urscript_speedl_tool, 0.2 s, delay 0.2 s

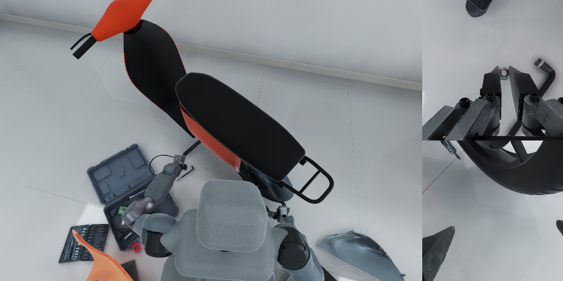R 404 1419 376, -14 59 80, 98 -1 18, 101. L -194 1465 677, 13 84 53, 97 0 -24, 10. Camera 1515, 0 86 52, 100 0 0

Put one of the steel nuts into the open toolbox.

speedl(in_tool([0.000, 0.000, 0.000, 0.00, 0.00, 0.00]), a=5) # right
rq_move(0) # right
speedl(in_tool([0.000, 0.000, 0.000, 0.00, 0.00, 0.00]), a=5) # left
rq_move(255) # left
